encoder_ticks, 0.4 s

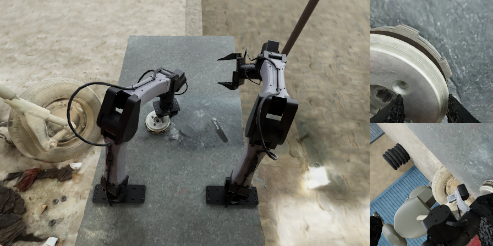R joints -14 111 97 -56 -64 59, 444 -175 216, 37 83 -41, -69 -5 -72, 88. L joints -29 119 92 -68 -4 -49, 329 54 41, -6 12 -99, 33 -94 -13, 38. Camera -129 -41 842, 47 1 -88, 1 -100 0
1884,3315,3154,1406,1320,2717,88,1720,3402,3089,1270,1998,1493,38

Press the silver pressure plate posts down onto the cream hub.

1884,3315,3154,1406,1320,2717,88,1721,3403,3099,1251,2003,1495,24
